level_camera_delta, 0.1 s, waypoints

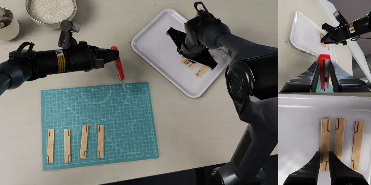R 236 826 417, 17 97 16, 74 -2 -67, 14. L 6 740 366, 91 29 29, 40 -76 -51, 16. Camera 850, 10 94 33, 99 -10 0

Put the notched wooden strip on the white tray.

R500507501500500500486 L500501500500501500484
